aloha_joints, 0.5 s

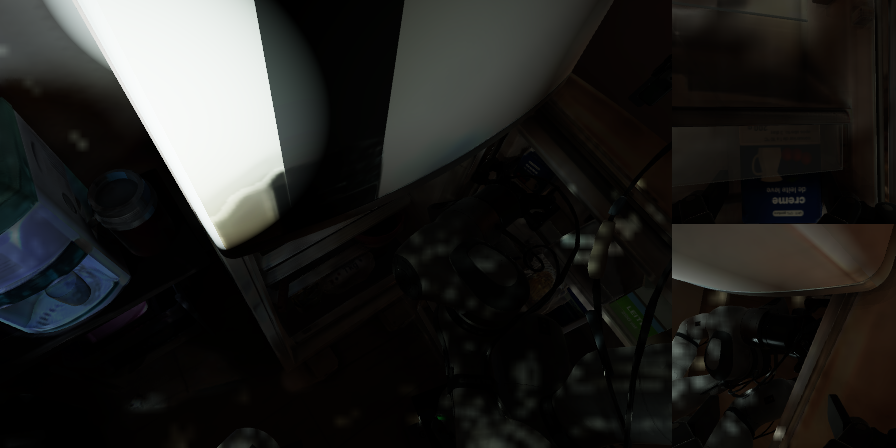R joints 58 -28 -81 -67 12 40 -38, 276 -456 499, -14 64 -75, 42 -65 -63, 89. L joints 35 -60 -85 -120 -148 138 -85, 320 -425 294, 36 -92 -18, 93 36 1, 80. Camera 16 62 906, 46 -16 -87, -33 -95 0
[0.605, -1.040, -1.479, -2.100, -2.587, 2.415, -1.476, 0.90, 1.004, -0.481, -1.409, -1.166, 0.212, 0.706, -0.656, 1.00]

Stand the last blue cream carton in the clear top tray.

[0.624, -1.036, -1.495, -2.068, -2.583, 2.434, -1.492, 0.90, 1.004, -0.481, -1.409, -1.166, 0.212, 0.706, -0.656, 1.00]
